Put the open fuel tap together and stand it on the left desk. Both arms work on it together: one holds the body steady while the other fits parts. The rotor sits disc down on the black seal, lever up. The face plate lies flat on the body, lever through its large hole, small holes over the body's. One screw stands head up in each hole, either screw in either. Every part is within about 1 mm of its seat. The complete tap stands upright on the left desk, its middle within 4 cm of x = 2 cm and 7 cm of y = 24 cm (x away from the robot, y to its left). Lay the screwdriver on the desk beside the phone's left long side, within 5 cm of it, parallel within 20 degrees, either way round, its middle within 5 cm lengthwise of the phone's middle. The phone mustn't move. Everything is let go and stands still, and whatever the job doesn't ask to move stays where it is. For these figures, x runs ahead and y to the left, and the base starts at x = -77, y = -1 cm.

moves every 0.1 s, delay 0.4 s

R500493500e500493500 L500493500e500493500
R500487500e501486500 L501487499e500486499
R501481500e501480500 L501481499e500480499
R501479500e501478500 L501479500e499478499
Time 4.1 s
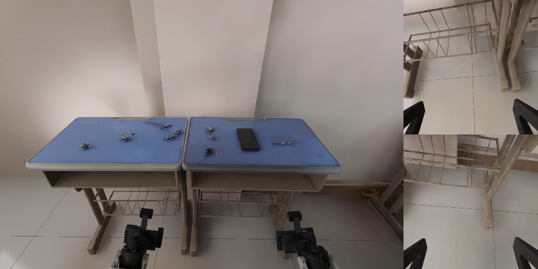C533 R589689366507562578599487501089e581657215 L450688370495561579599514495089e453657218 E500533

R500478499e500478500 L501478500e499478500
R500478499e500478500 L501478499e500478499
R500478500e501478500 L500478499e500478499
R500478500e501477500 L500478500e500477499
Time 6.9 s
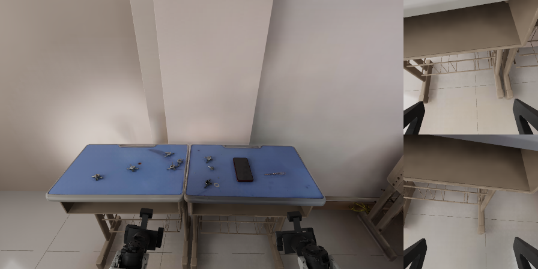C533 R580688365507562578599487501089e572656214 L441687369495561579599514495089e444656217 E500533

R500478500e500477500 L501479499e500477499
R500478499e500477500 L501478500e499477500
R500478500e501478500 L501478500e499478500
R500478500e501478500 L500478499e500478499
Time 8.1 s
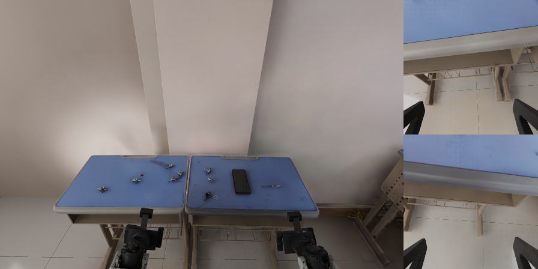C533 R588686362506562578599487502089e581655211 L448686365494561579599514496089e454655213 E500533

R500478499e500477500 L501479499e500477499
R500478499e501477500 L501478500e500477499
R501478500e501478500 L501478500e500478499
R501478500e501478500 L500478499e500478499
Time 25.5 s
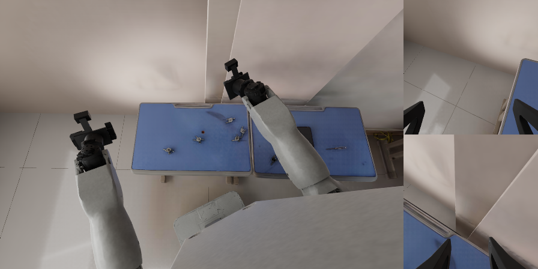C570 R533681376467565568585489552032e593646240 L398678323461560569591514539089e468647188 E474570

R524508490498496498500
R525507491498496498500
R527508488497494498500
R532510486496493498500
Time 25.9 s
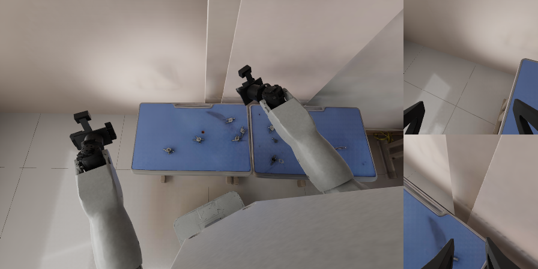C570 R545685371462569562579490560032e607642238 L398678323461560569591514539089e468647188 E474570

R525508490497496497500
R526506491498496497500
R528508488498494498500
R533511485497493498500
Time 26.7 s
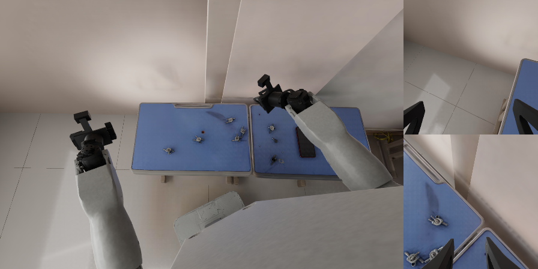C570 R564691362456574551569491572032e627634235 L398678323461560569591514539089e468647188 E474570

R523508489498496498500
R525508491498496498500
R528509487497494498500
R534510485497493497500
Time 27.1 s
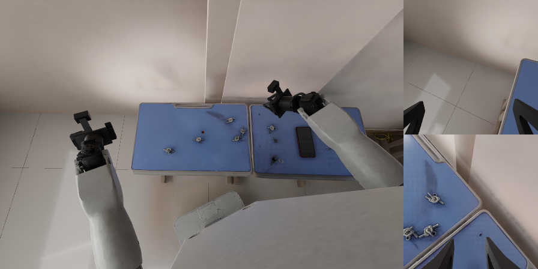C570 R573694359455577546564491576032e634629235 L398678323461560569591514539089e468647188 E474570

R527507490498496497500
R525507491498496497500
R527509487497494497500
R533511485497493497500
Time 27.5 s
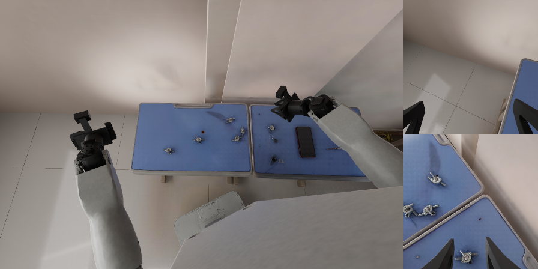C570 R584699353454579539557492582032e642623234 L398678323461560569591514539089e468647188 E474570

R524508489498495497500
R526508490498496497500
R528508488497494497500
R533510486497493496500
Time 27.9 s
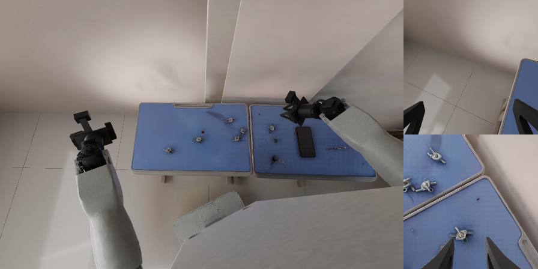C570 R594702349453582533550493586032e648618234 L398678323461560569591514539089e468647188 E474570

R524505493499495497500
R526507490498495497500
R528509487498494497500
R534510485498493496500
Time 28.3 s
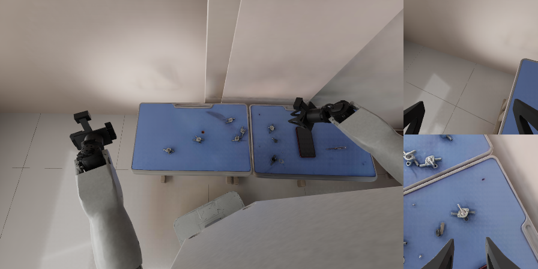C570 R604706345454585528544494590032e653613235 L398678323461560569591514539089e468647188 E474570

R524507490498496497500
R525507491498496497500
R529508488498493497500
R534510486498492496500
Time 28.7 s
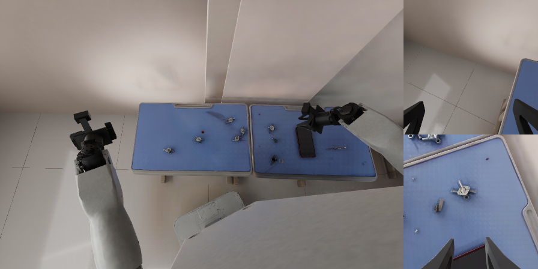C570 R614709340455587522536495593032e657609236 L398678323461560569591514539089e468647188 E474570

R524505492499496496500
R524507490498496496500
R527508487498494497500
R532509485498492497500
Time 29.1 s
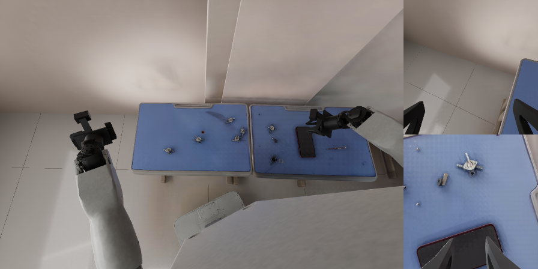C570 R624713336457589517528495596032e660605237 L398678323461560569591514539089e468647188 E474570

R526507490498495497500
R524506491499496497500
R528509487499494496500e501498500
R533510484498492496500e501498501
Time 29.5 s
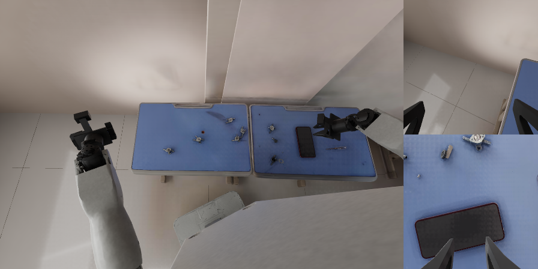C570 R633716333459590513522496597032e662603238 L398678323461560569591514539089e468647188 E474570

R523507490498496497500
R523507491499496497500
R527508489499494497500
R533509486499493496500
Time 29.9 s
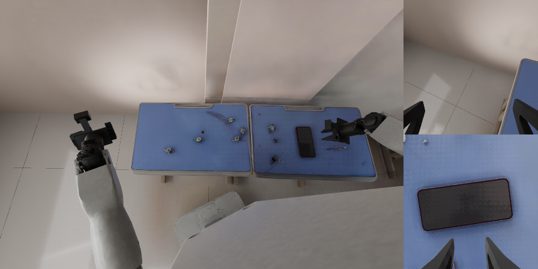C570 R645720327463593507512497599032e663601239 L398678323461560569591514539089e468647188 E474570

R524505493500496496500
R521505493500495497500
R523506491499494497500
R524507491499495497500
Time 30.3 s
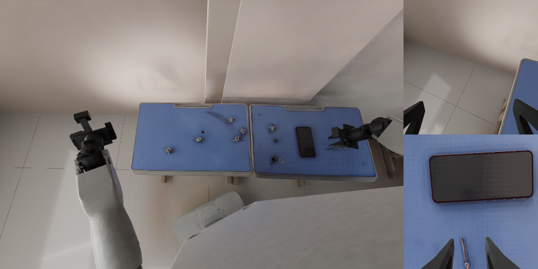C570 R654723322466594503506499600032e663600239 L398678323461560569591514539089e468647188 E474570

R522506495500496497500
R516506497500497498500
R512505498500498499500
R506501501
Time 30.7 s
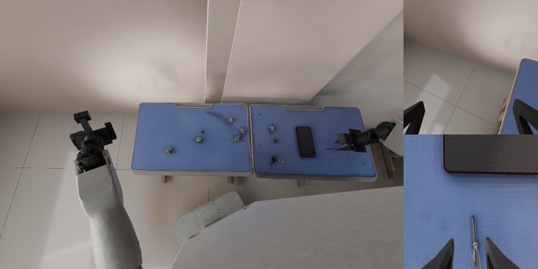C570 R665727317471596499498500600032e664600241 L398678323461560569591514539089e468647188 E474570

R506502501501499499500
R506503500500498499500
R506504499
R504504501
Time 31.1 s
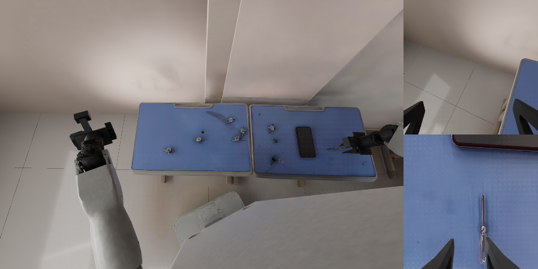C570 R670730316472596498495500600032e663600243 L398678323461560569591514539089e468647188 E474570

R502504503
R500504503
R500504503
R500502502
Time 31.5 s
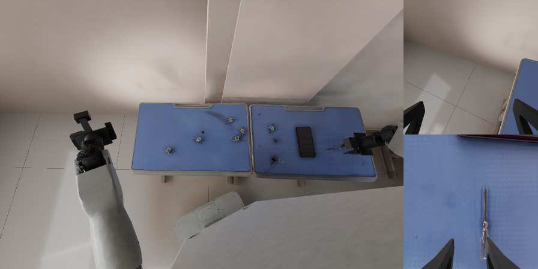C570 R672731316473596498493500600032e662601244 L398678323461560569591514539089e468647188 E474570

hold
hold
hold
R502506502
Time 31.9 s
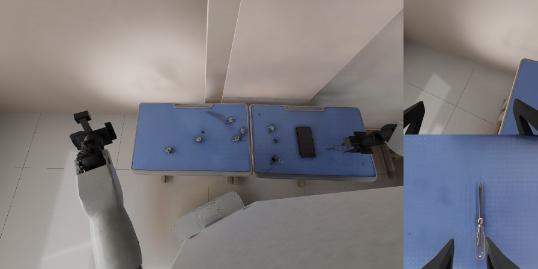C570 R673732317474597498493500600032e661603246 L398678323461560569591514539089e468647188 E474570

R504512504
R503514508501500500500
R501511509
R500506508
R500505506
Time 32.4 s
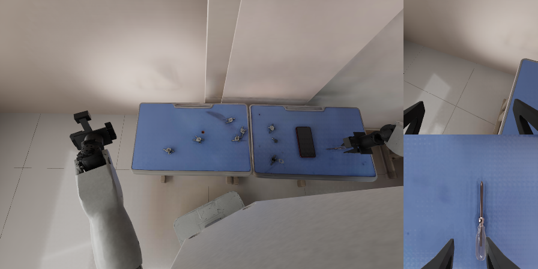C570 R674735317474597497492501600032e659605247 L398678323461560569591514539089e468647188 E474570

R501505504
R500504502
R499503503
R500503502
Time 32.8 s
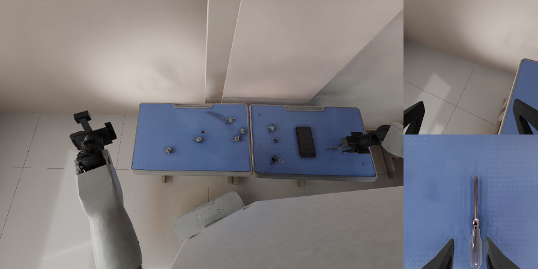C570 R675739319474597498492500600032e655609251 L398678323461560569591514539089e468647188 E474570

R500503502
R500503502
R500502502
R499502502
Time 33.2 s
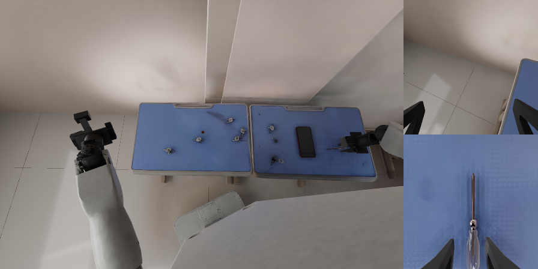C570 R675740320474597498492500600032e653611253 L398678323461560569591514539089e468647188 E474570

R499502501
R499502501
hold
hold
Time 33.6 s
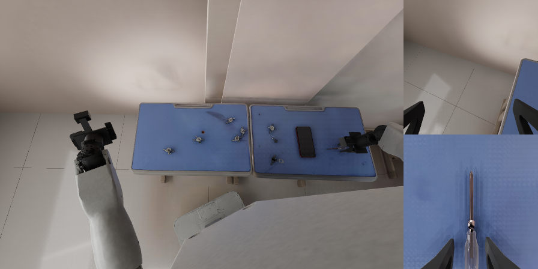C570 R675742320474597498492500600032e652612254 L398678323461560569591514539089e468647188 E474570

hold
hold
hold
R500499501
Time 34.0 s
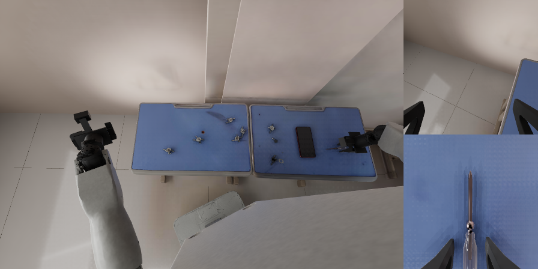C570 R675742321474596498492500600032e651613255 L398678323461560569591514539089e468647188 E474570

R500499501500500500495
R500499501500500500495
R500499501500500500490
R499500502501500500490
R500499503501500500490
R500499505502501500490
R499499506502501499492
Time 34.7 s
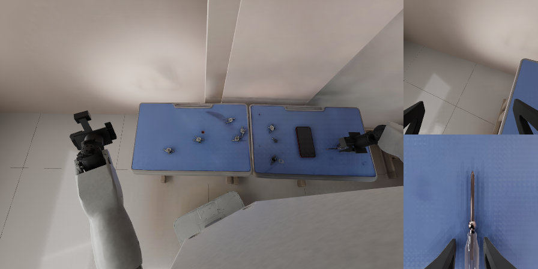C570 R675742320474596497491501600025e651613255 L398678323461560569591514539089e468647188 E474570

R499499507503502499493
R502500506502502499495
R503500505502502499495
R499499507503501500505
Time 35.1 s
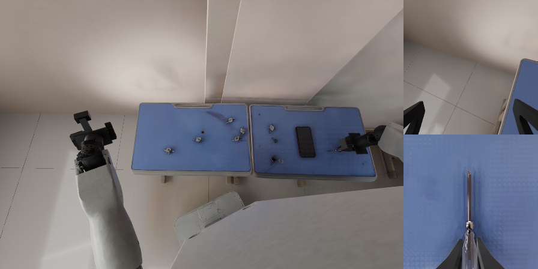C570 R675742319473596495490502599014e651613255 L398678323461560569591514539089e468647188 E474570

R499499507503501500500
R502500505
R502500505
R500499506
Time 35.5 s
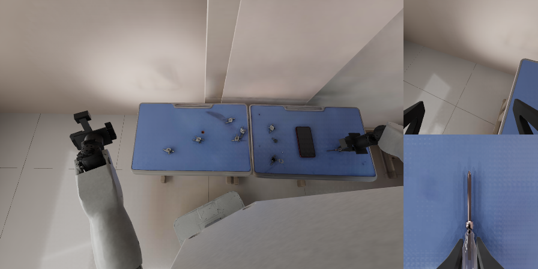C570 R675742319474596495490502599014e651613255 L398678323461560569591514539089e468647188 E474570

R499499507
R500499506
R501500506
R501500506
R500499506
R499499506
R500500506
R502500505
R501499506
R500499506
R501500506
R501500505
R500499506
R499489506
R501479506502502499500
R493477501500507500500
R490481494497513499500
R483489493498516500500
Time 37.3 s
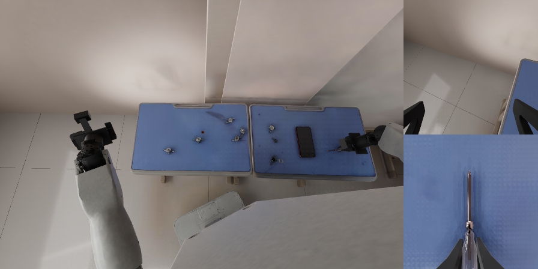C570 R675742320474596497491501600014e652612254 L398678323461560569591514539089e468647188 E474570

R479496489497516501500
R475500490498517502500
R473501490498518502500
R473499493498518501500
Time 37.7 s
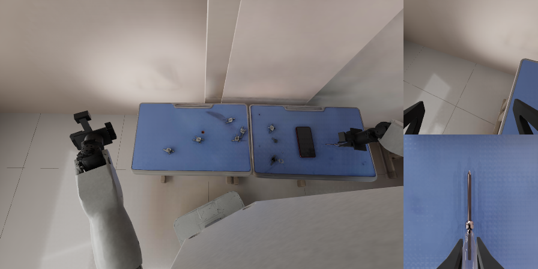C570 R671734324476597505510497599014e657608246 L398678323461560569591514539089e468647188 E474570

R475498494499518501500
R475499495499518502500
R474499495499518502500
R473499495499518502500
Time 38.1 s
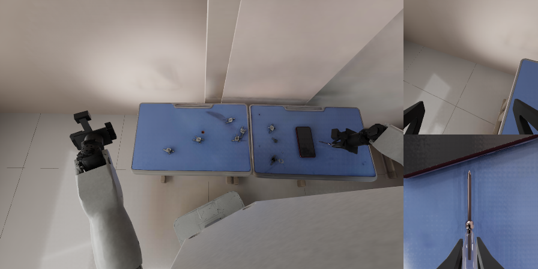C570 R662735323477597510533498595014e657609239 L398678323461560569591514539089e468647188 E474570

R472498496499518502500
R472499496499518502500
R472499497500518502500
R471499497500518503500
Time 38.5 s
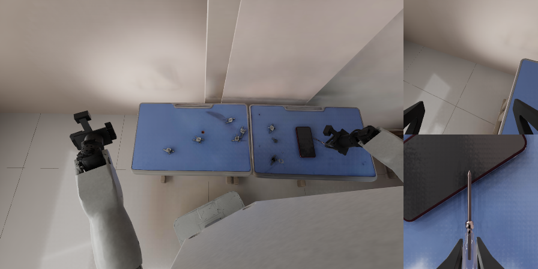C570 R652734323481597516560498580014e652613230 L398678323461560569591514539089e468647188 E474570

R471499497500518503500
R470498500500519503500
R469497501500519503500
R469498501500518503500
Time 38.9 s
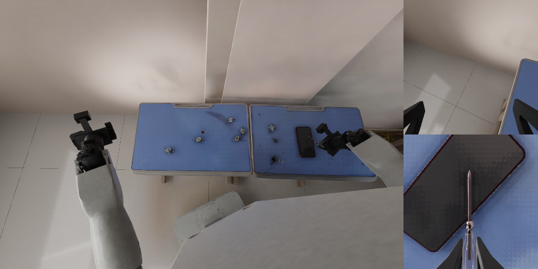C570 R643734321487597520579498561014e645619221 L398678323461560569591514539089e468647188 E474570

R468499500501518503500
R469499501501519503500
R470498501501517503500
R476499501501511504500
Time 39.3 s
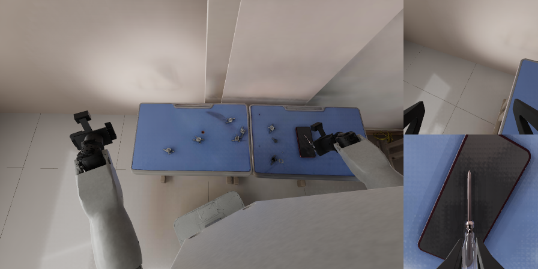C570 R634734321493597523593497537014e632628214 L398678323461560569591514539089e468647188 E474570

R480499501501509503500
R486498502501509502500
R489497503501509502500e482506499
R486499503501507503500e486504500
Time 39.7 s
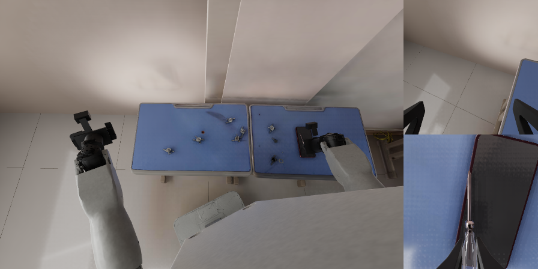C570 R623734321497597525599499515014e617635210 L398678323461560569591514539089e468647188 E474570

R489499503501504502500
R492502502501503502500
R494504502501503502500
R496504503501503501500
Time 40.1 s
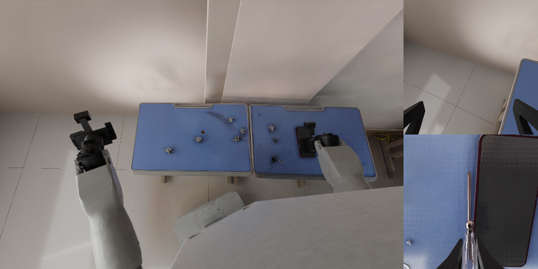C570 R622733322501597525600498504014e609638209 L398678323461560569591514539089e468647188 E474570

R496503503
R496501501e505498501
Re508497500
hold
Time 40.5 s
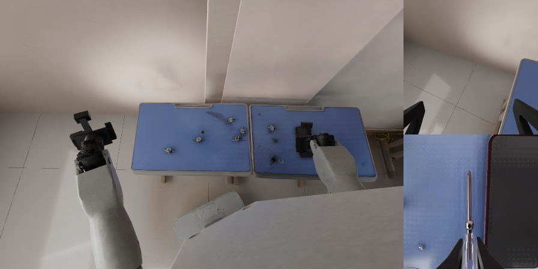C570 R619734322502597526600498500014e605639209 L398678323461560569591514539089e468647188 E474570

R502499501
R503499502
R501498501
hold
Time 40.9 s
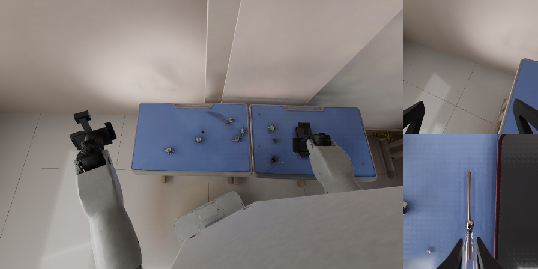C570 R616735322502597525600499498014e603640209 L398678323461560569591514539089e468647188 E474570

hold
hold
hold
hold
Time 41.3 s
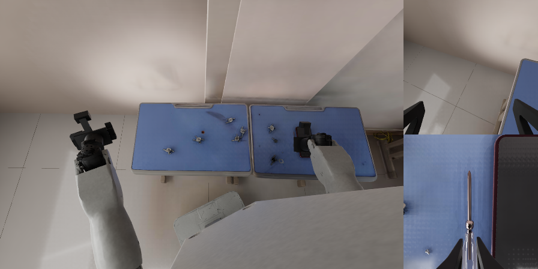C570 R617735323501597526600499498014e604640210 L398678323461560569591514539089e468647188 E474570

R500504502
R500509502
R501510502
R500508503e507499507
R499504503e509498505
R502502502
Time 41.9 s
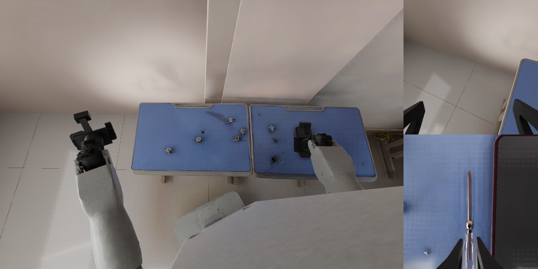C570 R618737322501597526600499498014e605640210 L398678323461560569591514539089e468647188 E474570

R504502501
R502503501
R501503501
R500502501
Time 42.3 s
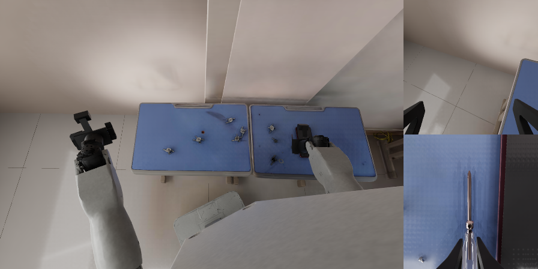C570 R617740322500597526600500498014e606639211 L398678323461560569591514539089e468647188 E474570

R500501501e508497503
R500501501e510497503
R502501501
R503502500
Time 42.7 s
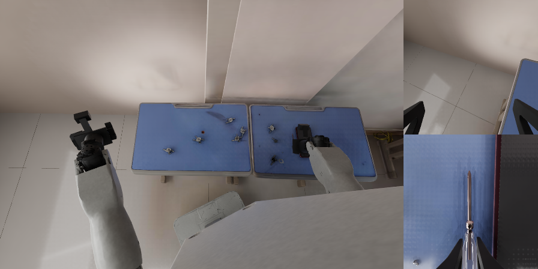C570 R618741322501597526600500498014e607639212 L398678323461560569591514539089e468647188 E474570

R502503499
R500501500500499500514
R500500500500499500513e505498501
R501499501500500500509
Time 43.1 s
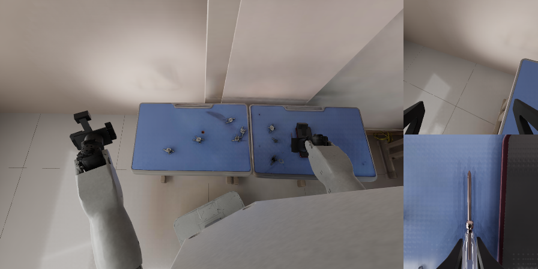C570 R617741324500596527600500498014e609639213 L398678323461560569591514539089e468647188 E474570

hold
hold
hold
hold
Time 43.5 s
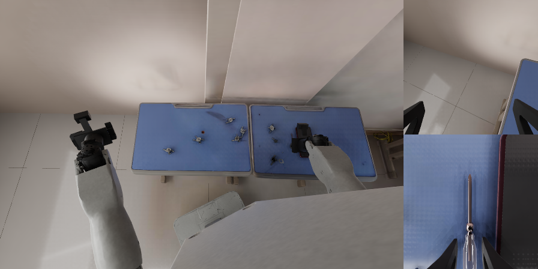C570 R617742324500596527600501499025e610639214 L398678323461560569591514539089e468647188 E474570

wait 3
R499489498 L510504498501506500460
R497479497 L520509497501511500460
R486481487501500500500 L523514494501514501460
R476488480502500500500 L523516492501514501461
R470496474501499501500e495492472 L520513494501512501477
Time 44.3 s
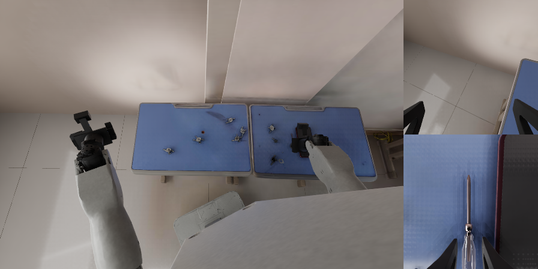C570 R618741324500596526600500499025e610638212 L399678323463560571592513537075e467647186 E474570

R469496473501499501517e497491472 L519513494501512500493
R475492474502500500517 L520512495501513500500
R479489476503500499510 L520513495501513500500
R482493484 L511509496501507501500
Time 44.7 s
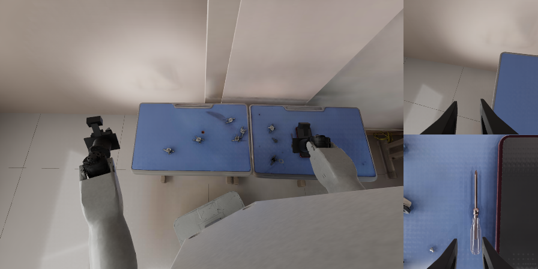C570 R613734320501596529600499498025e609637206 L408682322475559577597514521018e463646180 E474570

R479496482501500501500 L516511495501509501500
R476493480502500501500e498490479 L526513495502515500500
R482494483e504490484 L523513495501513499500
R484497484501499501500 L516514493500512500500
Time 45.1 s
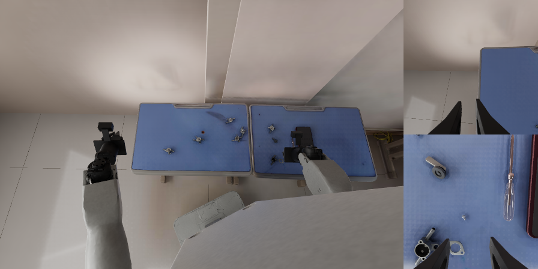C570 R602732310501595531600500500041e606634195 L416687320489558581599513504015e458644174 E474570

R489497490 L523514495502515500500
R491498493 L518511496501512501500
R491499495 L517511497501511501500
R490500496502500500500e506496498 L525512498502516500500
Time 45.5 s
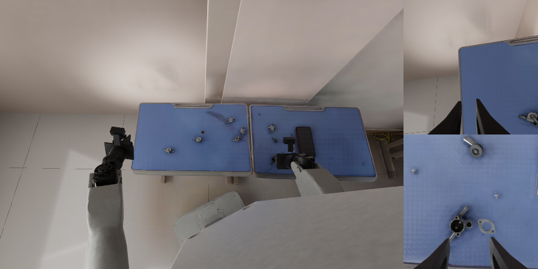C570 R593731302499595532600501500041e604631189 L426692319505556583598512487015e454643171 E474570

R494500498e510496500 L518508500502512500500
R496501500 L515510498501511500500
R504502504 L524512498502515499500
R503501504 L518509499501512500500
